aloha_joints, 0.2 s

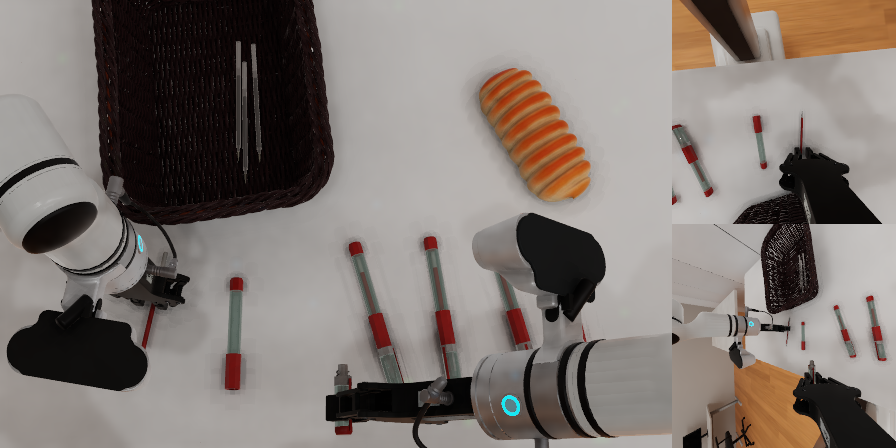R joints 30 79 -140 -109 83 39 47, 214 0 138, -1 71 -70, 2 -70 -71, 13. L joints -60 -86 -24 -73 102 -60 134, 324 187 15, 0 -1 -100, 14 99 -1, 16. Camera 150 -2 848, 28 2 -96, 2 -100 -1
[-1.045, -1.509, -0.422, -1.266, 1.788, -1.047, 2.342, 0.25, 0.531, 1.382, -2.446, -1.904, 1.449, 0.675, 0.825, 0.21]

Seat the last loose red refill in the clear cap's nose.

[-1.042, -1.535, -0.420, -1.224, 1.782, -1.044, 2.365, 0.12, 0.531, 1.382, -2.446, -1.904, 1.449, 0.675, 0.825, 0.00]
